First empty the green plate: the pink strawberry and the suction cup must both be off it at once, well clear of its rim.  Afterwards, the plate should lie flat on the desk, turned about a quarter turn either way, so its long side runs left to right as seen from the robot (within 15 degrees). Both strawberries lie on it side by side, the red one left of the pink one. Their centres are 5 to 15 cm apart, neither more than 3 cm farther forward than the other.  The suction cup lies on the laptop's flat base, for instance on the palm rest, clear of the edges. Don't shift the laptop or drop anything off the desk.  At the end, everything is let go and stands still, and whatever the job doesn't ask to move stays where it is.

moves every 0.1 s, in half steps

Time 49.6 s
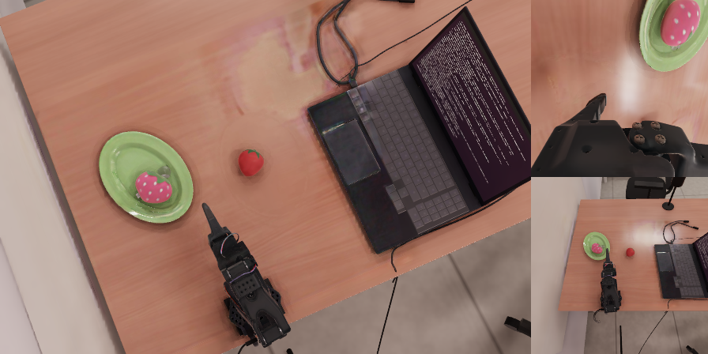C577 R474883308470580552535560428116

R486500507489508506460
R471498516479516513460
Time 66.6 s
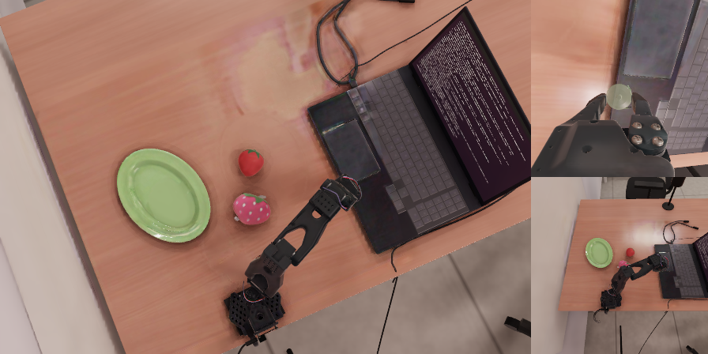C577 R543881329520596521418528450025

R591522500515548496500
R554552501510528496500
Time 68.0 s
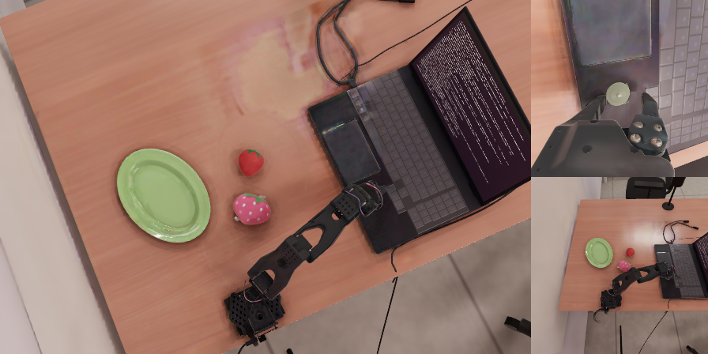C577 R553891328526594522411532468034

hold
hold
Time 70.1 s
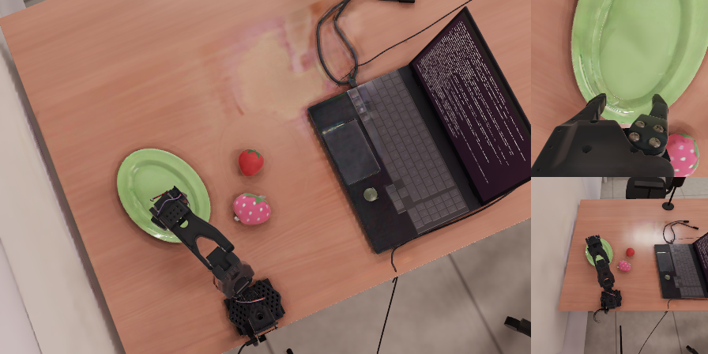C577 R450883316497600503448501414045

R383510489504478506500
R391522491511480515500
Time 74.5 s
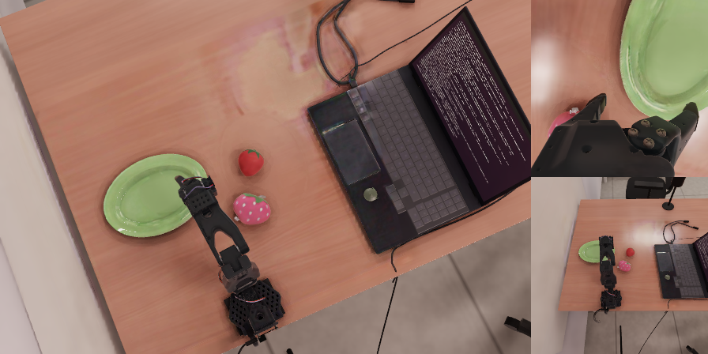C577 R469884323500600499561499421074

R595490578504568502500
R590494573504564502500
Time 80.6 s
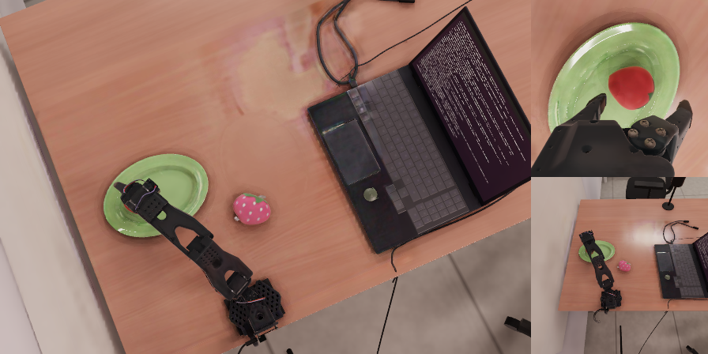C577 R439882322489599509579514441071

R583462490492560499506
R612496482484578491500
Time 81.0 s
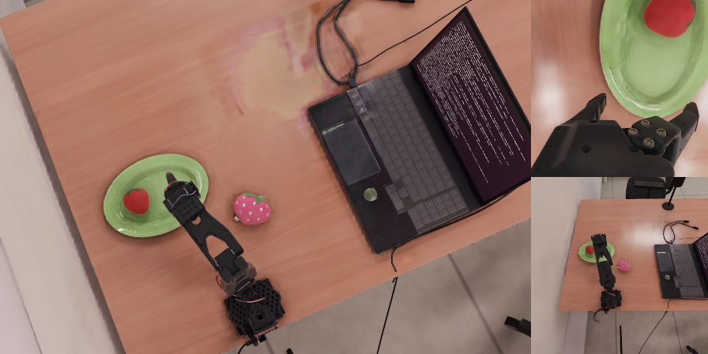C577 R462879319497600504535505406074

R620506479493582497500
R618504478493584497500
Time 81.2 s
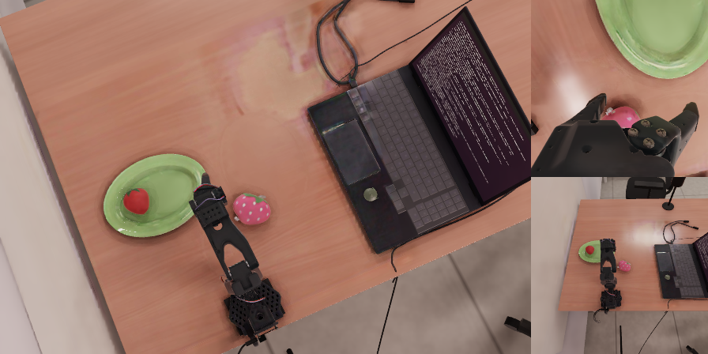C577 R475879318498600503504504400074

R606508480493576497500
R595514482492568499500
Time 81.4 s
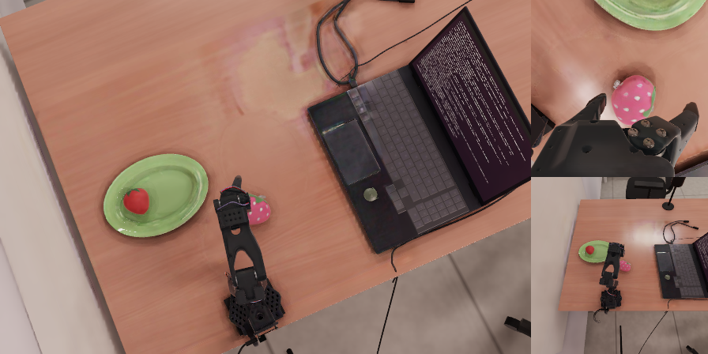C577 R486880316499600502477502403074

R553524488494540499500
R517530492498512499500
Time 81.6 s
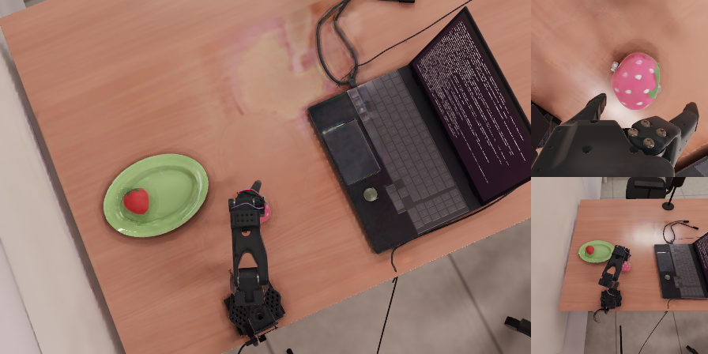C577 R490883315500600501466500406074

R504520495
R502506496
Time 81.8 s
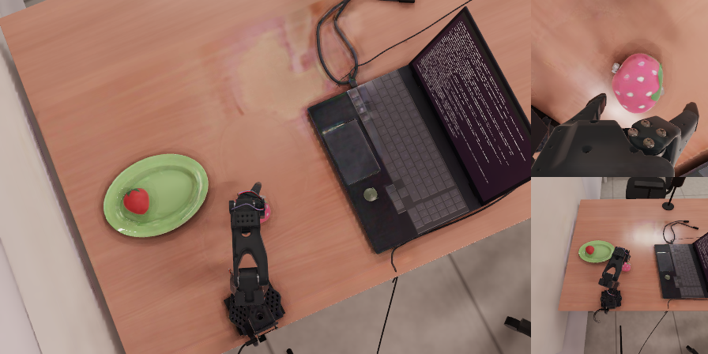C577 R490884315500600500466500406074

hold
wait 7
R498524499
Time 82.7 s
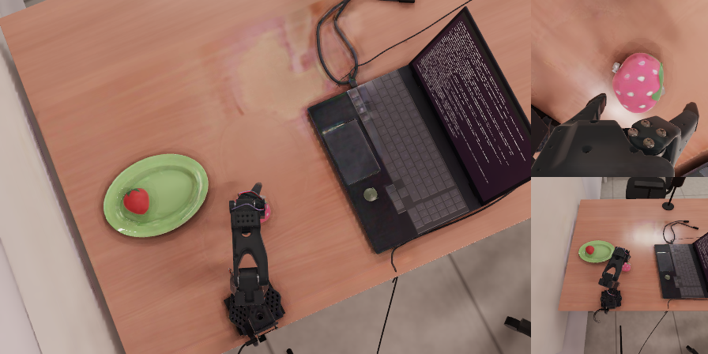C577 R490885315500600501466501406074

R498548499
R501550498
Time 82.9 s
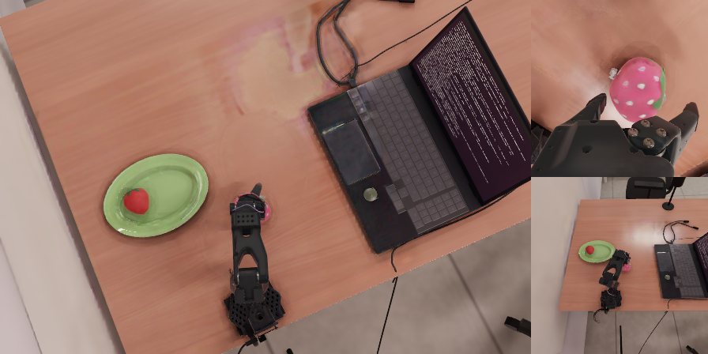C577 R490890316500600502466502406074

R502542501
R502522501496500500460
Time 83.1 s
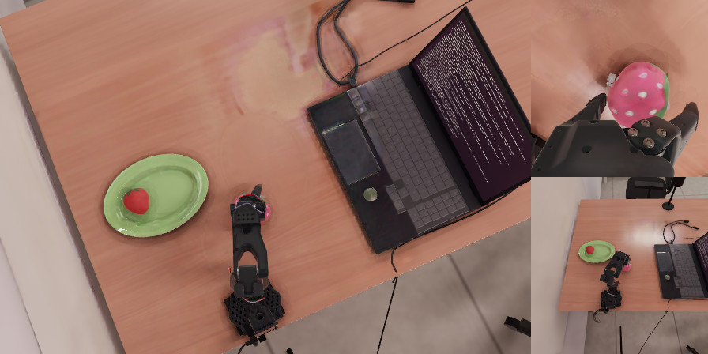C577 R490894316500600501466501406069

R501506498496500500460
R501502498498500499460
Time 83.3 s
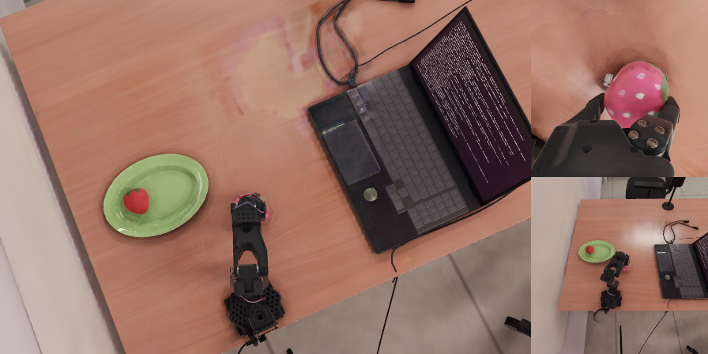C577 R491894316500600501465501406057

R501502498500500500460
R501500498498500499460
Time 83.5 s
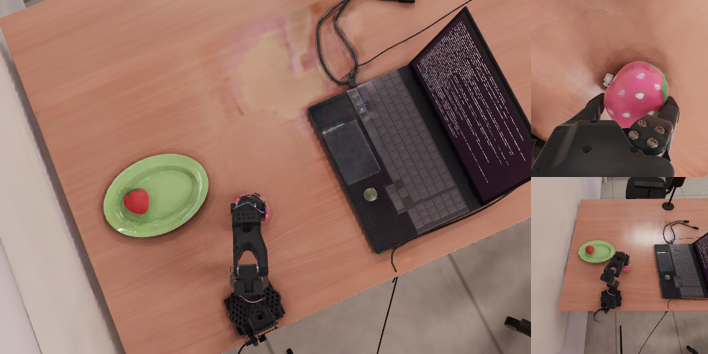C577 R491894316500600501465501406057

R500500500498500499460
R500500500
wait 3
R499478502
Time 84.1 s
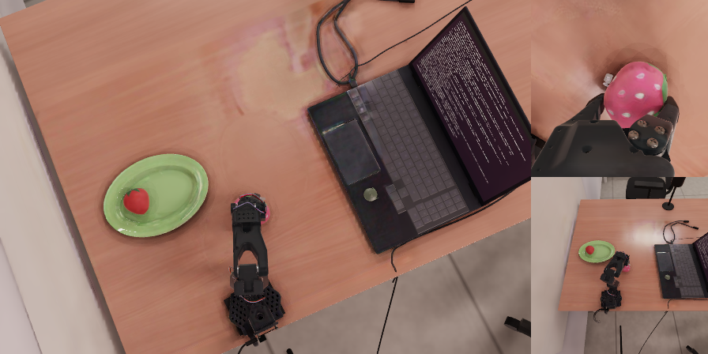C577 R491894315500600499465499406056

R499456502
R490418509504494500490
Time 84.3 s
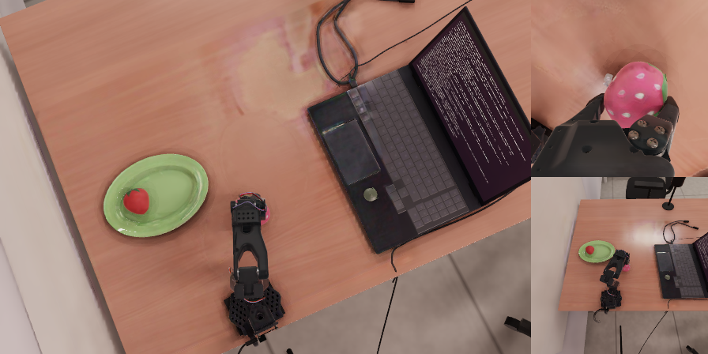C577 R491888315500600497465497406056

R479390513504488500490
R432426532510458502490
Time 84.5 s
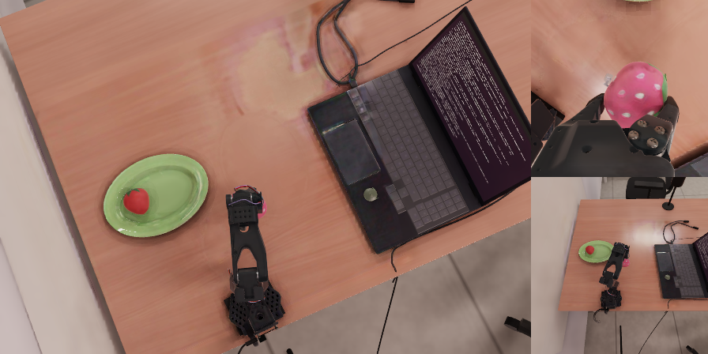C577 R487878317500600498474498403056

R392476545512434503490
R379494544511428505490
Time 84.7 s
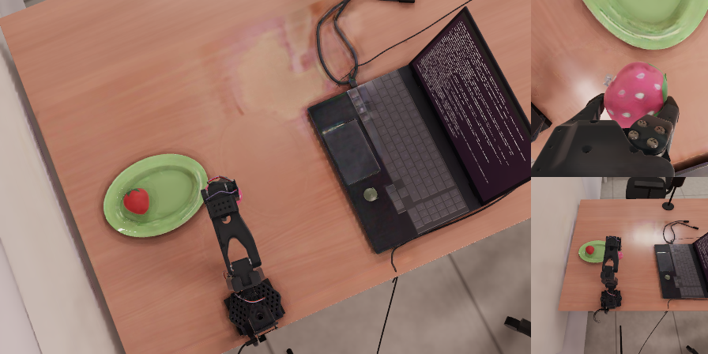C577 R475877321499600501498501400056

R378494546517428507490
R392522539509434504490
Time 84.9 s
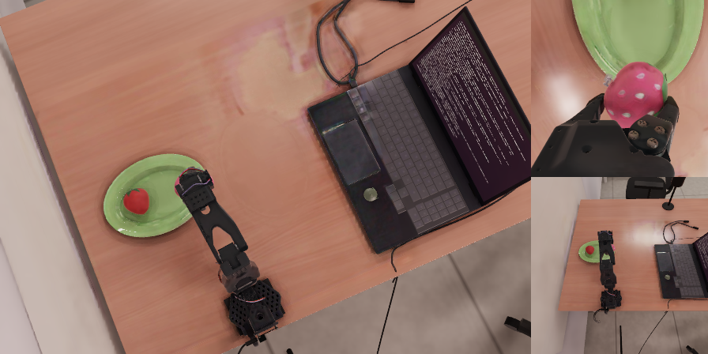C577 R463878326497600504524505403056

R406546532503444499490
R449562517495470496490
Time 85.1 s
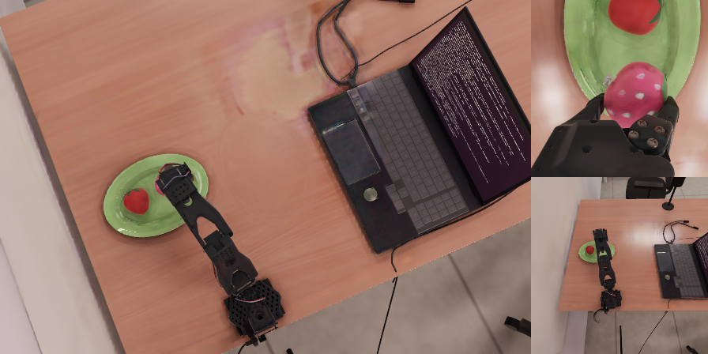C577 R454884329498600503540503408056

R483566504493492495490
R496550498495498496490
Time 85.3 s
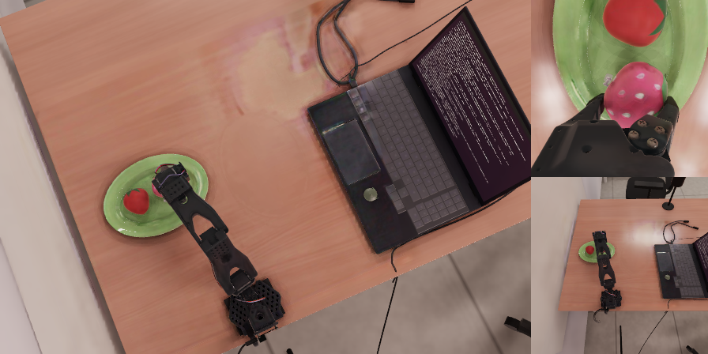C577 R453890329499600500542501409056

R501532498
R498512499500498500516
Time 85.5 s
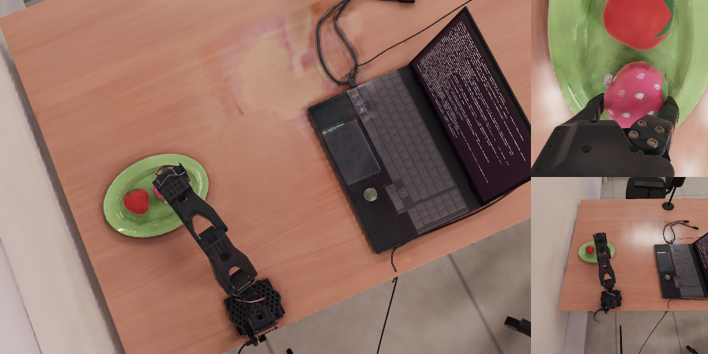C577 R453892329499600500542500409056

R499502497500498500516
R498500499500498500513
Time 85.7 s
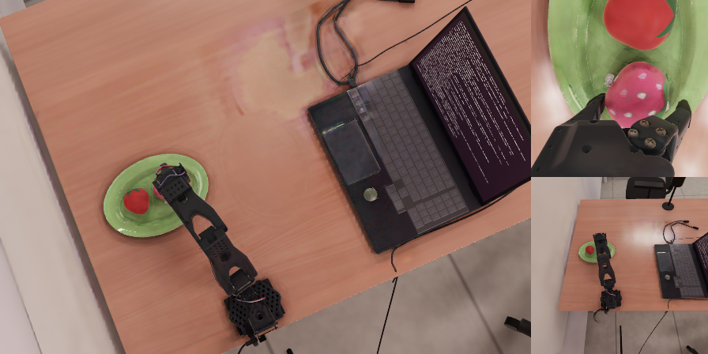C577 R453893329500600500542500409069

hold
hold
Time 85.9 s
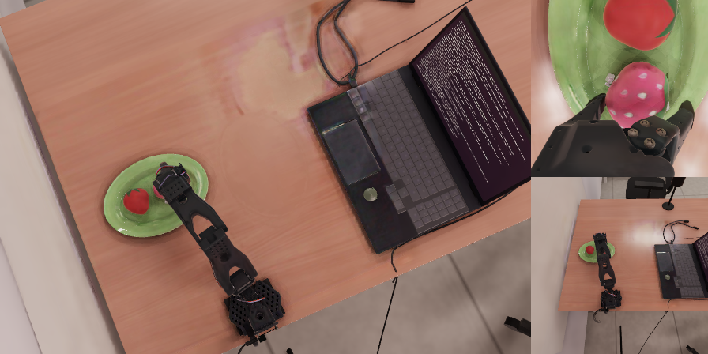C577 R453893329500600500542500409071

hold
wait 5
R502480496
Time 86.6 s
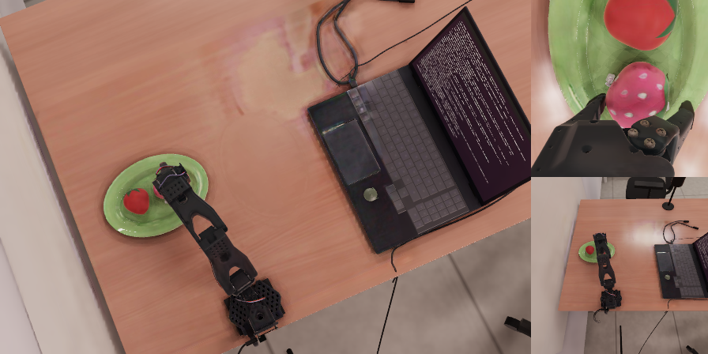C577 R453893329500600499542499409071

R502460494
R520434498507510505500
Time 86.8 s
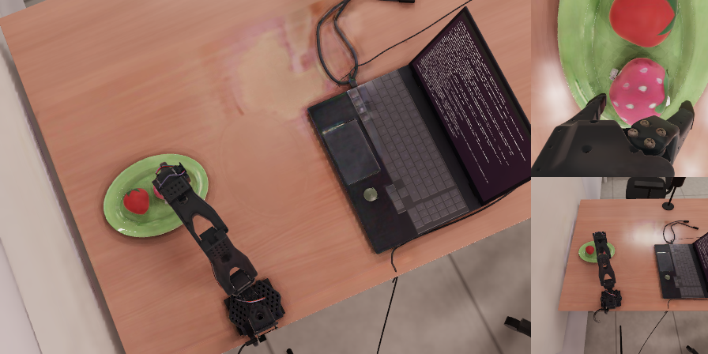C577 R454888328499600501542501409071

R539416501515518511500
R581450489502536501500
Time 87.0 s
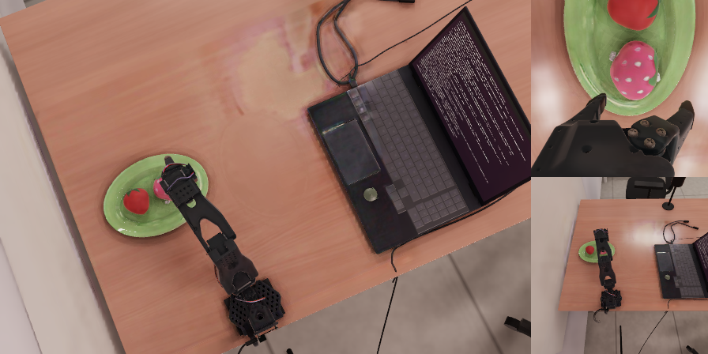C577 R459879328496600506535507407071

R612488478486550492500
R611500475487550495500
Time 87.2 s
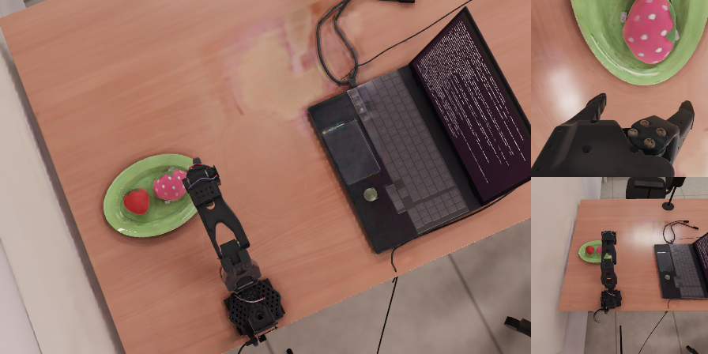C577 R471879326499600501518502402071

R599496477496546498500
R570498484498532499500
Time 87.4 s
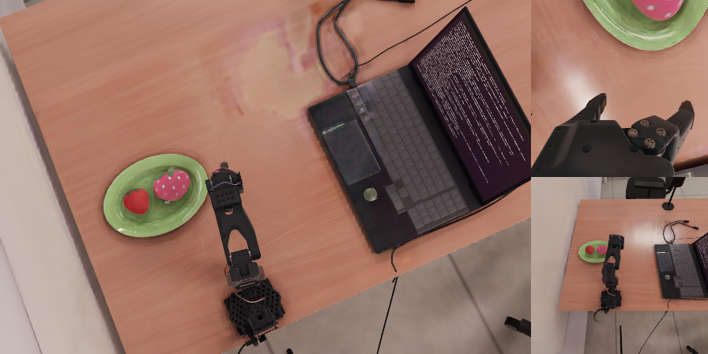C577 R481878324500600499502499400071

R541500491500518500500
R517500496500508500500
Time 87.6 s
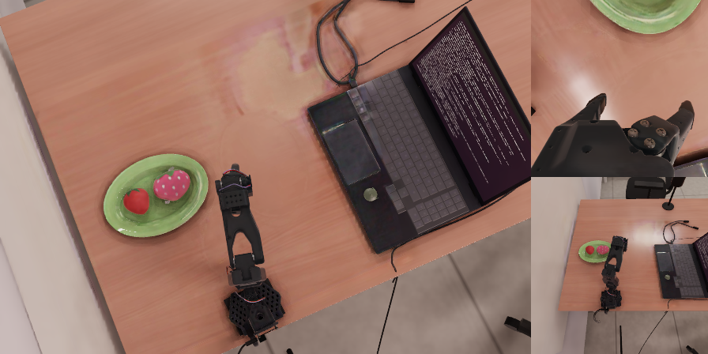C577 R484878323500600499497499400071

R505500498
hold
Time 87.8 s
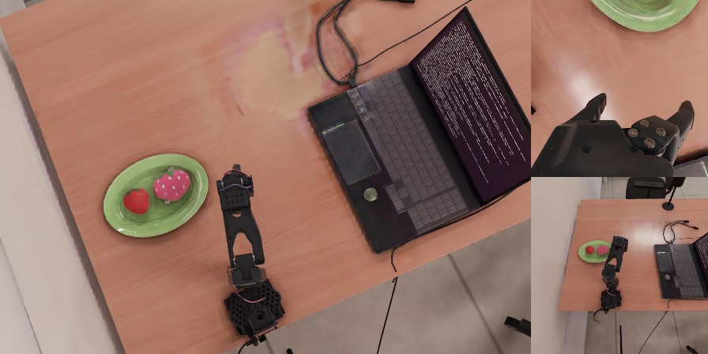C577 R485878323500600499496499400071

hold
hold
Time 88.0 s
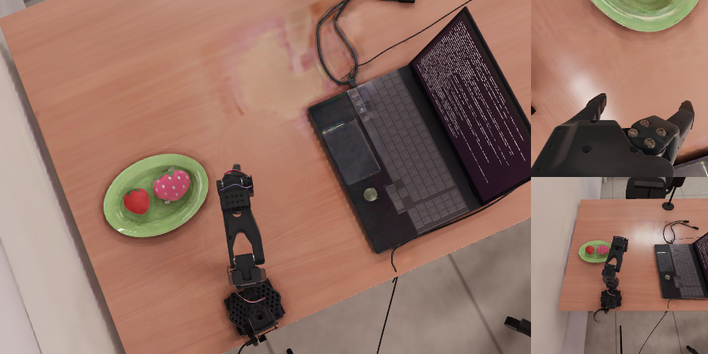C577 R485878323500600499496499400071

hold
hold
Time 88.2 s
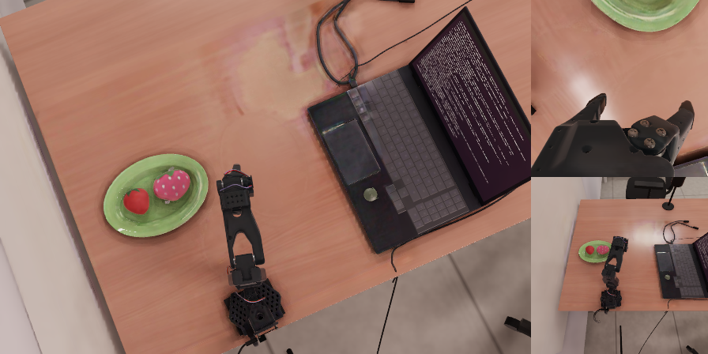C577 R485878323500600499496499400071

hold
hold
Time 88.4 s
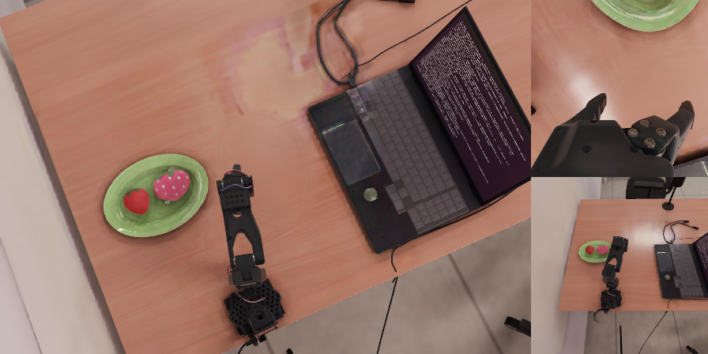C577 R485878323500600499496499400071

hold
hold
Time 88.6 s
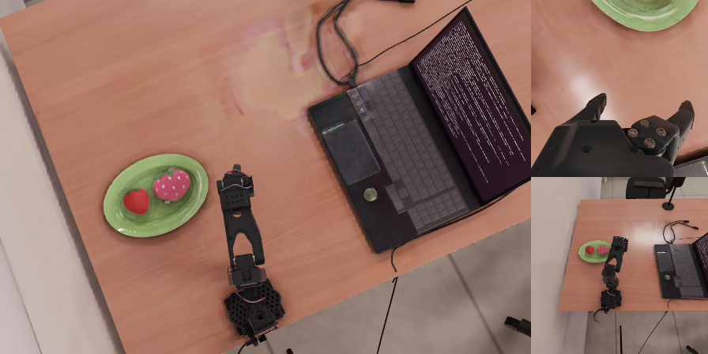C577 R485878323500600499496499400071

hold
hold
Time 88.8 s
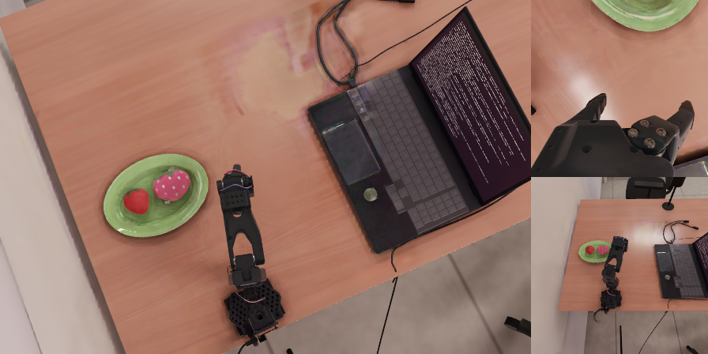C577 R485878323500600499496499400071

done
